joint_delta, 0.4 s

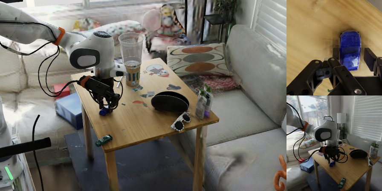R joints -3 -13 -5 -138 -2 124 -35, 451 -66 16, -2 0 -100, -48 88 1, 48. Camera 71 -1202 875, 37 75 -56, 90 -44 0

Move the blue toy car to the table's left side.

R499492498485501517485473
